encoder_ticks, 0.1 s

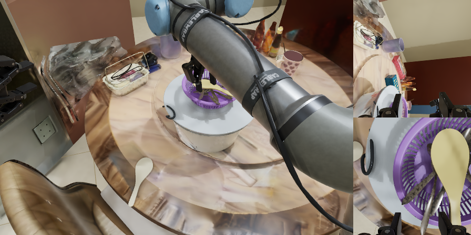R joints -69 -109 -65 -108 89 -3, 585 -230 328, -16 -10 -98, 41 -91 3, 50. L joints -55 -65 -126 -30 23 -46, 507 202 489, 80 -56 -24, 14 -23 96, 50. Camera -4 -23 854, 66 -13 -74, -19 -98 0
1263,806,1304,821,3056,2014,50,1426,1312,616,1708,2312,1523,50

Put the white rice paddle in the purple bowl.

1354,824,1272,860,3067,2182,50,1426,1312,616,1708,2312,1523,50
